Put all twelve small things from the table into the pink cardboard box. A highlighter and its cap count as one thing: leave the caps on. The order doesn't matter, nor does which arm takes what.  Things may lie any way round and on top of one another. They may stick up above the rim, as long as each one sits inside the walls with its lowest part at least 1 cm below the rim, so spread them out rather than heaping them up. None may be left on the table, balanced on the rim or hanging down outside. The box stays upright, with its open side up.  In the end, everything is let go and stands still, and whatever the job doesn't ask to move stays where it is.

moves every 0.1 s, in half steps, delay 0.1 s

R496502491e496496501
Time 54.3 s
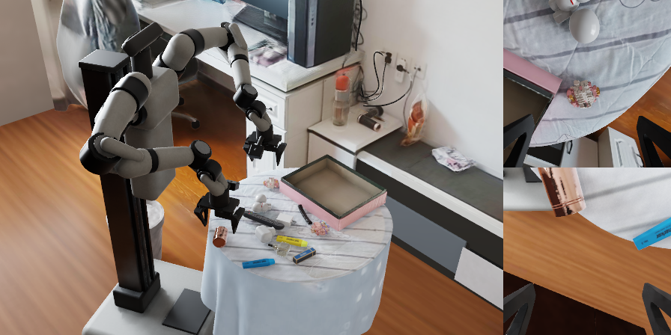C534 R478780583498600501593502464089e409691551 L515778667503600501406503534089e482692737

R489504466499502503500e486484503 L502502506
R479506429496504506500e472468506 L502502506
R465504393494508507500e458452512 L501502504
R449498374494510507500e445444519 L501502504
R434488356496514506500e435440525 L501500504
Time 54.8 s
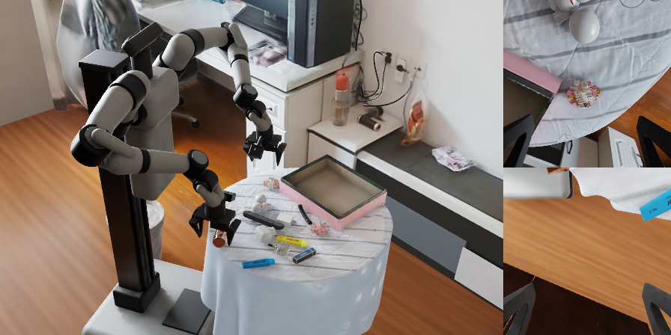C534 R472782565494600499592505462089e401684554 L515778667503600501406503534089e482692737

R423474352496518501500e429442534 L501502504
R413464358497520499500e425446540 L501502504
R408456373500520496500e428454541 L501502504
R411454391501518491500e433464543 L501502504
R416458415501516491500e442472539 L501502504
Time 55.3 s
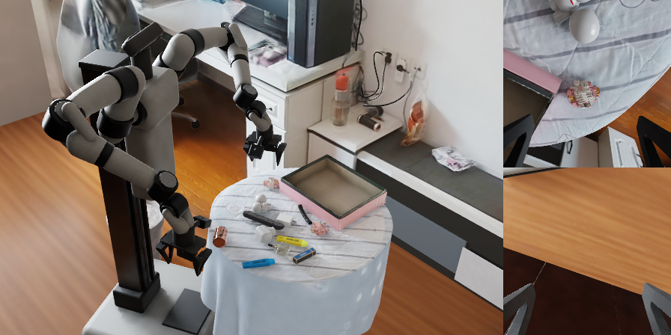C534 R451774533495600500587504450089e386673561 L515778667503600501406503534089e482692737

R432468440502514493500e455482532
R461476466502510493500e474490521
R489488489e488496509
R502494499
hold
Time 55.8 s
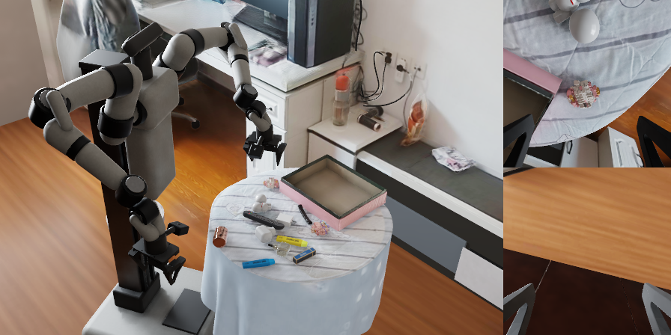C534 R440770524498600501583502444089e379670566 L515778667503600501406503534089e483692737

hold
hold
L492494484501506502500
L483488468499514503500
L474488448497526503500
L470490439496534506500
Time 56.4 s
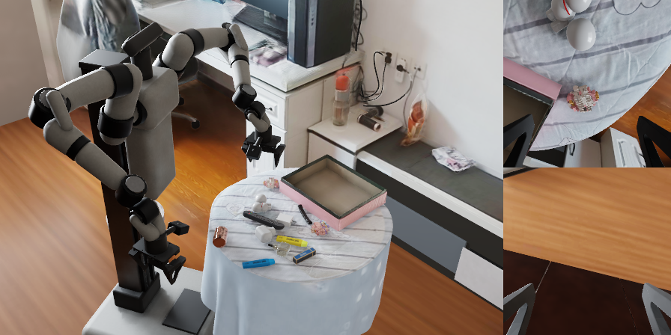C534 R441770525498600501583502444089e379670566 L513777664502600501408502539089e484692735

L462496429495540508495e524490463
L467500431496540506495e527490458
L470502434497538503495
L473504429495538504500
L464514435497538508500
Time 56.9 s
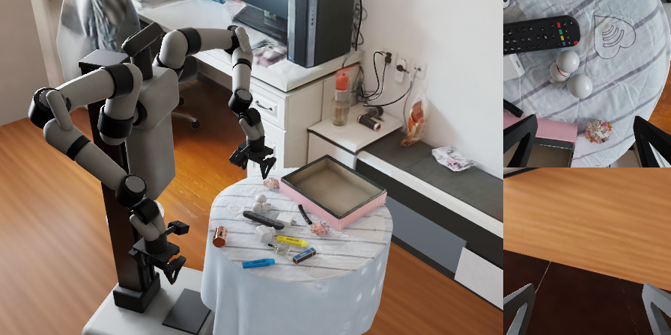C534 R441770525499600501583502444089e379670566 L503778645495600497428499570082e490693726

L465516436497538508500
L463518437498538507500e528514451
L463520437498538507500e527516447
L464518435497538508500
L466518434496540506500
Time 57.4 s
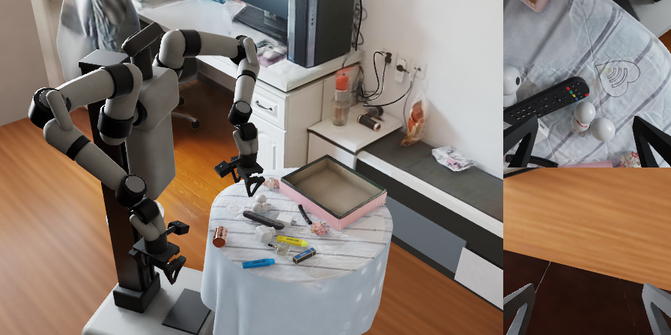C534 R441770525499600501583502444089e379670566 L494782630488599497455497589082e496698715

L467522436496538506500
L465522436497538508500
L465524436497538508500
L467524438497538508500
L477514462498524505500
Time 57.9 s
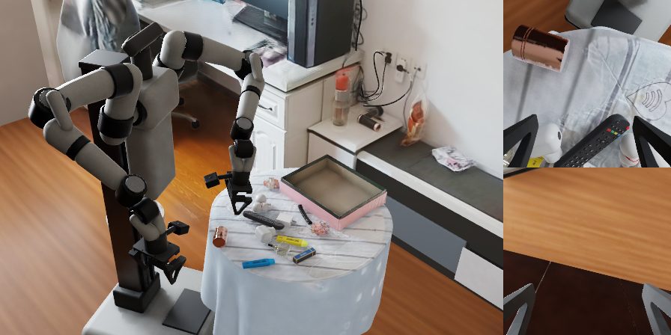C534 R441770525499600501583502444089e379670566 L486788615481598499487498599082e500705702

L481512467497518503500
L483516466499522503500
L479518463499522503500
L483508472497516503500
L488508481499510503500
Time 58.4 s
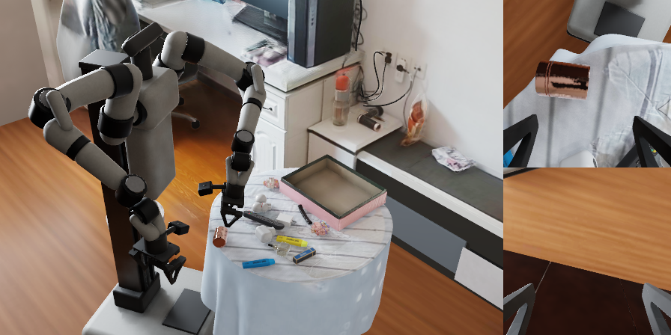C534 R441770525499600501583502444089e379670566 L482791608479598501502500600082e501711694

L494510483500506500500
L492510484500508500500
L491508487501508502500
L494508490
L494506490500504500500
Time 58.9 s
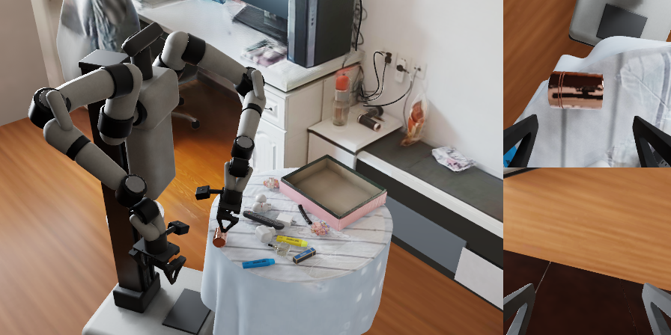C534 R441770525499600501583502444089e379670566 L480794605478597502507500600082e501713690

L494504490498506501500
L494506490
L497504493
L500500494
hold
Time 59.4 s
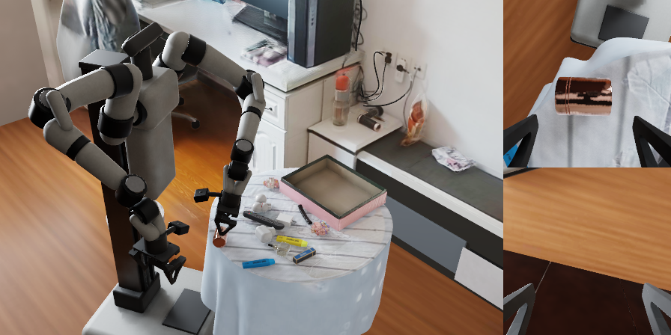C534 R441770525499600501583502444089e379670566 L479795603477597502510501600082e501715688

hold
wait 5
L498516501500506500500
L496532501500508500500
L490542502500508500500
L484546504501506502500
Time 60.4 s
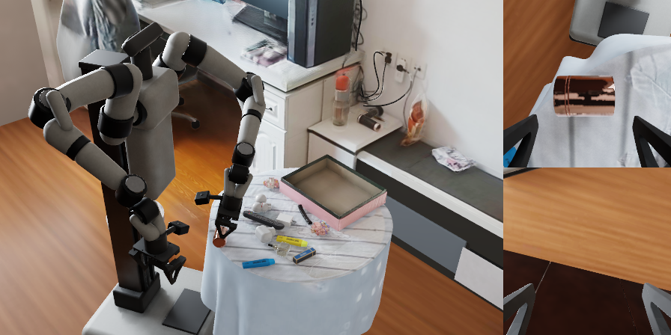C534 R441770525499600501583502444089e379670566 L479799603478598503514500599082e500717686

L485540499
L487532499
L489522498498502501492
L491516499498502501492
L496508500498500501485
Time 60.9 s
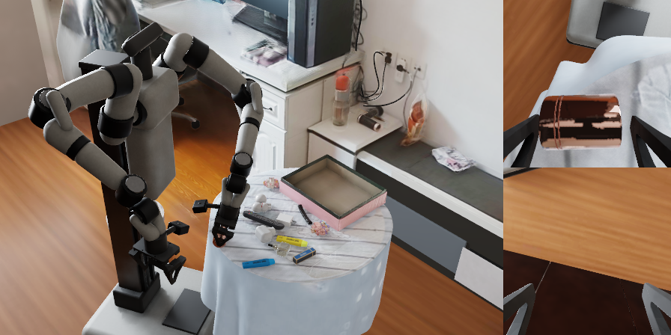C534 R441770525499600501583502444089e379670566 L477806603478597504516500599076e499721685

L497504499498500501485
L497502499500500500485
L498502501500500500485
L498502501500500500485
L498502501500500500485
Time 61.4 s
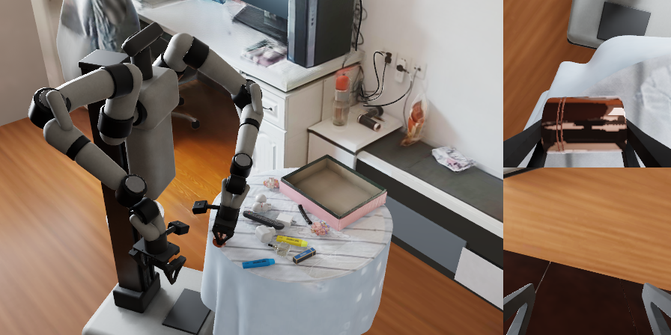C534 R441770525499600501583502444089e379670566 L477807603478597504516500599057e499721684

L498502501500500500492
L498502501500500500492
L498486501500500500492
L499468503
L498438501
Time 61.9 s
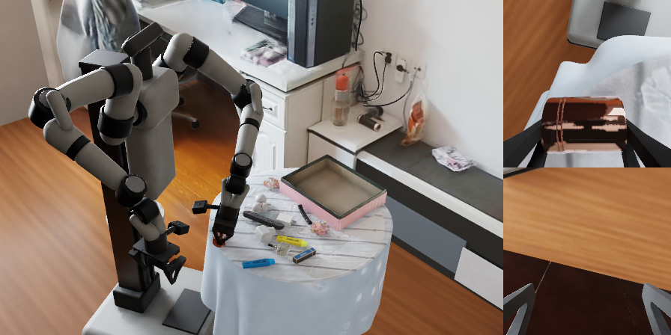C534 R441770525499600501583502444089e379670566 L476805602477597503518501598057e500720685

L506422504
L513430501
L511448502
L507476506
L504490505
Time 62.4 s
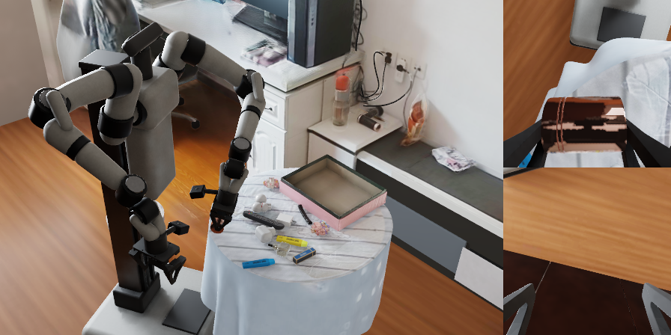C534 R441770525499600501583502444089e379670566 L476791603478597503518501598057e501713687

L505496502
L505496502
L503496503
L503496503
L505496502
L505496502
L503496501
L503496503
L503496503
L503496501
L503496501
L515486511500494500490
L526478522500492500490
L545472534500486500490
L554470541500482500490
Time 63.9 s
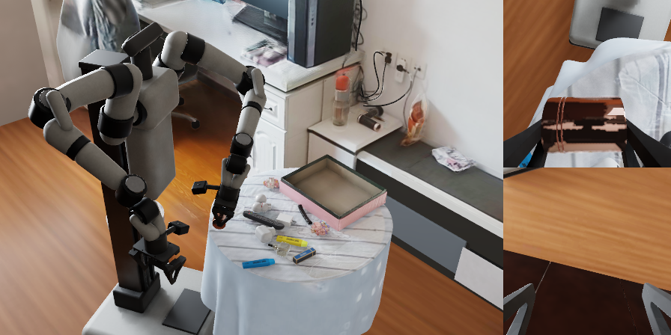C534 R441770525499600501583502444089e379670566 L480788606477597502514501599057e501710692

L557472547499480498490
L557474549499480498490
L557478547500478500490
L558480546500478500490
L556482545499480498490
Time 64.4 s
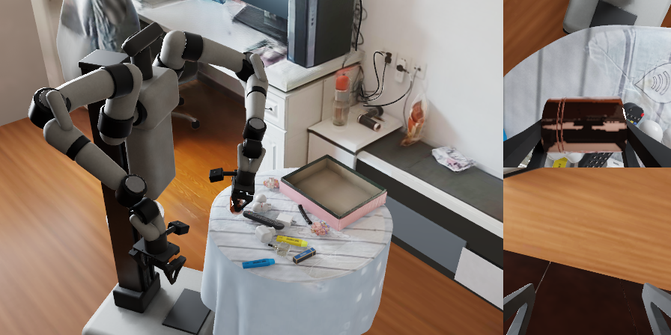C534 R441770525499600501583502444089e379670566 L492784617477597500499499600057e501704703

L556484545497480499490
L557484547498480501490
L555486549500480500490
L557488547499480498490
L558490546497480499490
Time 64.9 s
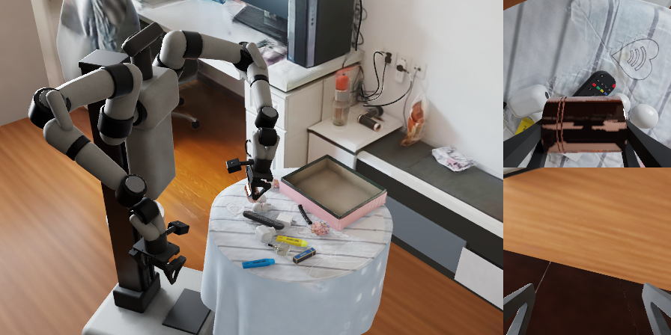C534 R441770525499600501583502444089e379670566 L505781629477597497481499598057e498699714

L559492548497480499490
L557494549500480500490
L555496549500480500490
L557498547498480501490
L555502547498480501490
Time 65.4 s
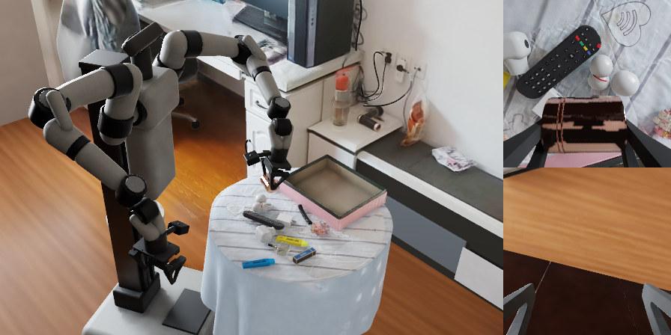C534 R441770525499600501583502444089e379670566 L519780640479597493466499594057e495696720

L553504548498480501490
L553504548497482499490
L555506547497480499490
L553512548500480500490
L550516545498480501490
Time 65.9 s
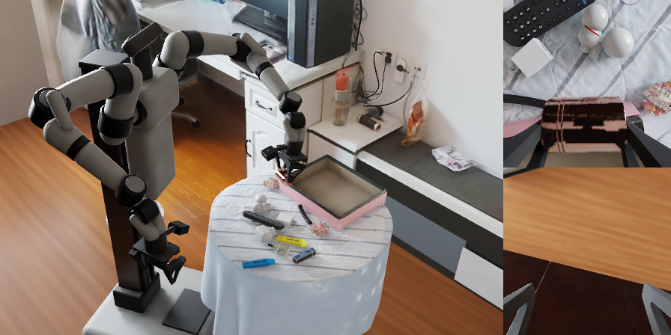C534 R441770525499600501583502444089e379670566 L533783652481598490452499587057e494697724

L548522541498480501490
L548526541498480501490
L539540534498484501490
L528550523497486499490
L511534506498494501490
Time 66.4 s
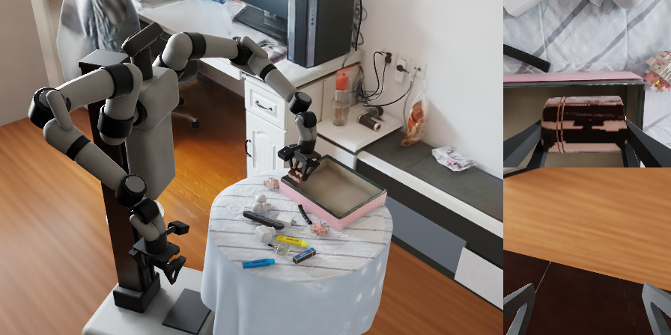C534 R441770525499600501583502444089e379670566 L544791662482597487438500579057e494701724

L503532497
L506530493
L504536494
L499526496
L502518495
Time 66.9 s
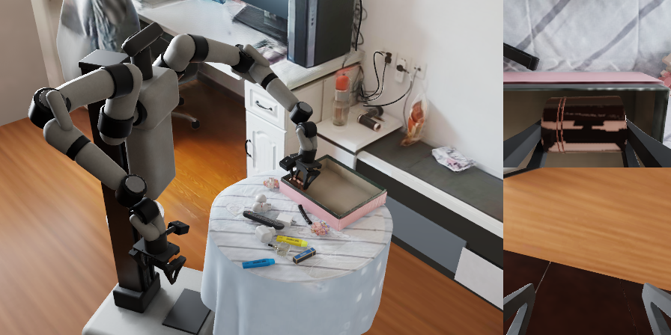C534 R441770525499600501583502444089e379670566 L544800662481597487438498578057e495706722

L506512493
L505514496
L500514496
L502510495
L505504496
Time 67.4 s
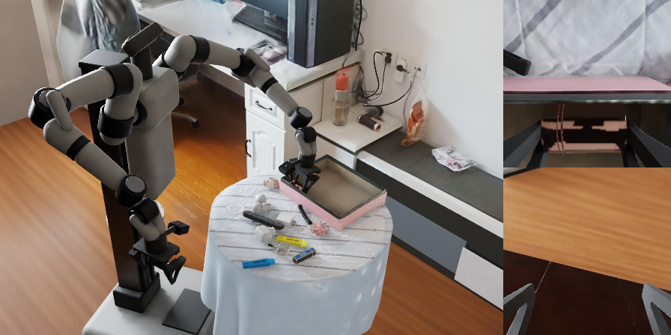C534 R441770525499600501583502444089e379670566 L544804662481597487438499578057e496709721

L507504495
L505508496
L502510495
L502504495497500499514
L502504495497500499512
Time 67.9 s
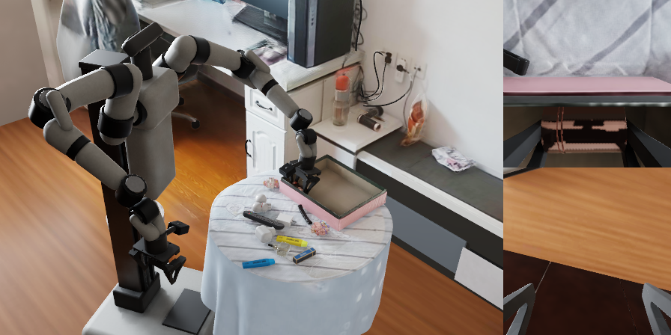C534 R441770525499600501583502444089e379670566 L544806662482597486438499579058e496710720

L500502496497500499509
L503498497
L504498499
L504496499
L504496499
L502498499
L504498499
L504496499
L502496499
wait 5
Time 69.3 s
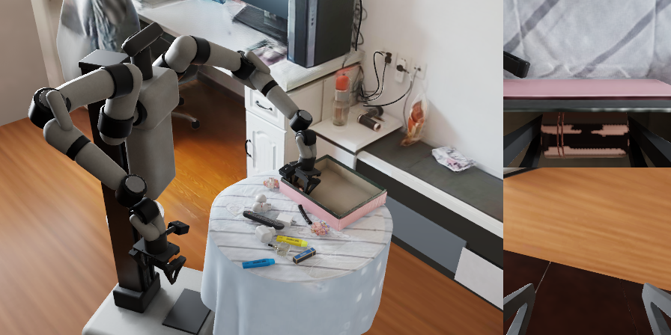C534 R441770525499600501583502444089e379670566 L544806661482597486438500579067e496711720

L505482502
L508466505
L514442509
L516426513
L506430504501508497500
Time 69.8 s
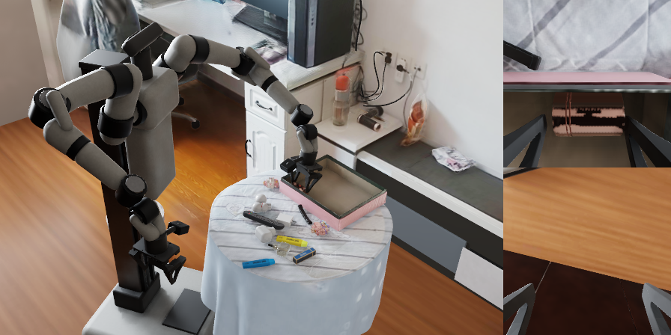C534 R441770525499600501583502444089e379670566 L546797662482597485438501579067e495707722

L495440491500518496500
L477460473500530496500
L466476466500536494500
L460490464502538493495
L461494461500538494495
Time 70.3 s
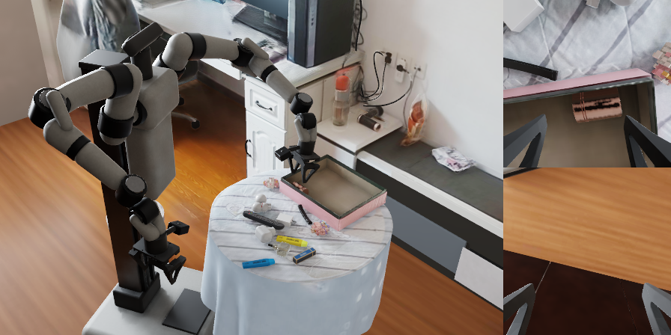C534 R441770525499600501583502444089e379670566 L540788657484598488459504591065e495701723

L464494456499538492495
L461496455499538492500
L460500453497540493500
L462500452498540494500
L462502452500538494500
